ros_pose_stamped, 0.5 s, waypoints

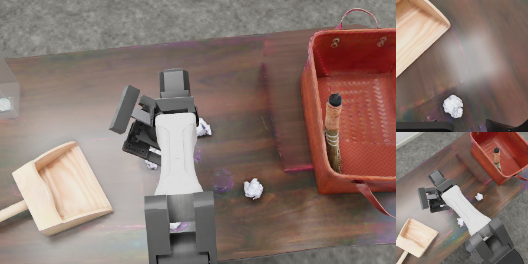R 328 -74 83, 37 36 -86, 76 -65 5, 73. Camera -55 8 1050, 36 -16 -92, -41 -91 0
pose: {position: {x: 0.3281, y: -0.0740, z: 0.0834}, orientation: {x: -0.873, y: -0.408, z: -0.252, w: 0.088}}
gripper: {position: 0.0735}

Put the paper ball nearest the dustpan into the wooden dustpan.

pose: {position: {x: 0.3163, y: -0.0748, z: 0.0676}, orientation: {x: -0.870, y: -0.420, z: -0.229, w: 0.116}}
